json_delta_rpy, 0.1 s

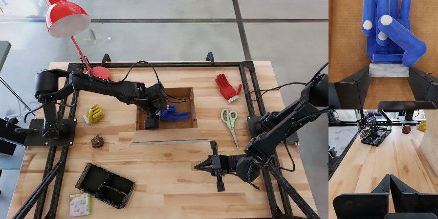R -173 -129 100, -3 90 -44, 100 3 -1, 0. L 80 22 26, 1 -40 -92, -100 -3 0, 48. Camera -253 8 834, 40 -2 -92, -2 -100 1

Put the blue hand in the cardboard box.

{"left": {"position": {"x": 0.6, "y": 0.1, "z": -1.6}, "grip": 0.05}}
